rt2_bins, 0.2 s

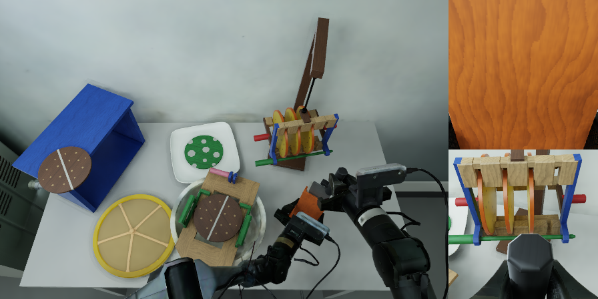R 284 -248 338, 86 13 -49, 15 -99 1, 20. L 294 -235 106, 78 -57 -25, -58 -81 1, 70. Camera -2 -11 944, 51 2 -86, 0 -100 -2

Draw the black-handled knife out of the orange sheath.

0 128 128 148 128 128 128 255 128 128 128 128 128 128 180
